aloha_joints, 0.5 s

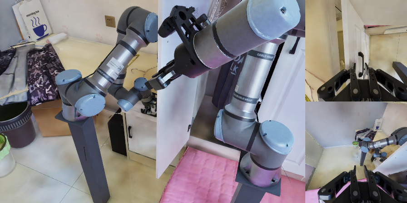R joints 83 -66 -93 -113 45 93, -242 -83 628, 12 70 -71, 99 -17 0, 30. L joints -115 -146 -142 41 100 67, 343 182 -47, 41 0 -91, -91 1 -41, 34. Camera -686 -273 974, 70 30 -65, 40 -92 0
[-2.010, -2.554, -2.486, 0.711, 1.745, 1.166, 0.39, 1.441, -1.148, -1.630, -1.975, 0.790, 1.623, 0.35]

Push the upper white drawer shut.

[-2.006, -2.697, -2.422, 0.956, 1.811, 1.197, 0.38, 1.441, -1.148, -1.630, -1.975, 0.790, 1.623, 0.34]
